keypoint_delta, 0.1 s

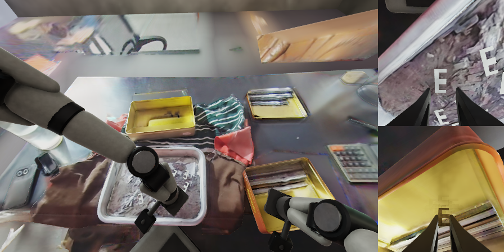R 259 547 77, 11 97 23, -90 0 44, 12. L -72 554 95, 0 100 0, -76 0 65, 29. Base. Camera 590, -2 81 58, 100 3 0

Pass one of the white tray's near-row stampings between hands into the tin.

R499500500493500505509500497 L500501499497500504503500498 B500500500
